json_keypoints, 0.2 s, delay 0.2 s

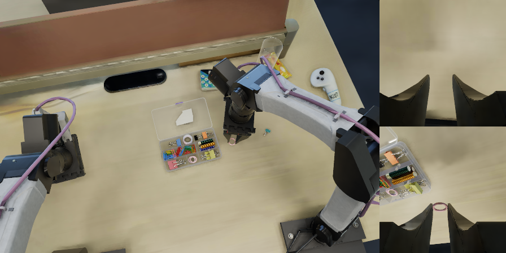R 271 -119 86, 6 1 -100, -28 -96 -3, 19. L 241 303 109, 39 4 -92, 11 -99 0, 30. Camera 3 43 868, 38 -6 -92, -16 -99 0
{"right": {"points": [264.0, -120.7, 206.0, 277.0, -100.5, 86.8, 265.9, -138.3, 85.7]}, "left": {"points": [193.7, 297.9, 219.4, 243.2, 278.4, 109.0, 237.9, 328.1, 109.1]}}

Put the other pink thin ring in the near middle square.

{"right": {"points": [253.0, -48.5, 187.5, 268.7, -41.9, 68.0, 256.7, -66.5, 68.2]}, "left": {"points": [193.8, 298.0, 219.3, 243.1, 278.5, 108.8, 237.8, 328.4, 109.0]}}
